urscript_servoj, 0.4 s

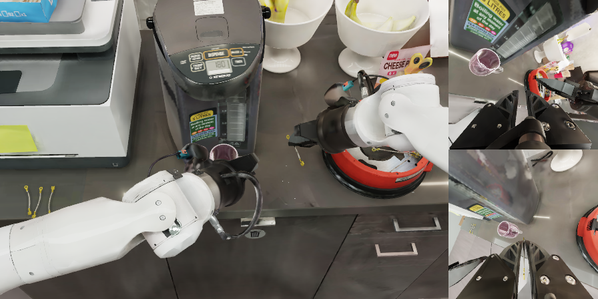R joints 35 -35 -43 -96 144 39 -9, 522 -150 154, 39 51 -77, 24 -86 -45, 0. L joints 13 -48 -8 -121 -148 -18 47, 456 -60 166, 62 -57 -55, 9 -64 76, 12. Camera 17 12 869, 57 -3 -82, -6 -100 0
servoj([0.6075, -0.6194, -0.7446, -1.6713, 2.5136, 0.6743, -0.1607]) # right
rq_move(255) # right
servoj([0.2269, -0.8314, -0.1333, -2.1071, -2.5749, -0.3164, 0.8130]) # left
rq_move(219) # left

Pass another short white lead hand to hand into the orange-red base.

servoj([0.6044, -0.6320, -0.7461, -1.6030, 2.3353, 0.7222, -0.0692]) # right
servoj([0.2059, -0.6923, -0.1362, -2.1133, -2.5979, -0.1761, 0.8123]) # left
rq_move(218) # left
